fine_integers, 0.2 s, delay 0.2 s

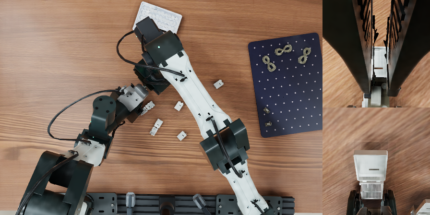R 361 67 41, -31 29 -91, -69 -72 1, 10. L 344 86 16, 61 -57 -56, -68 -73 0, 15. Camera 294 17 894, 0 1 -100, 2 -100 -1
36110,6692,4089,-27120,10922,6053,970,34392,8581,1579,23299,-9228,12419,1455

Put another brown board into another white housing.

36237,6741,3558,-27416,10310,6195,580,34108,8569,1267,23391,-9194,12201,672
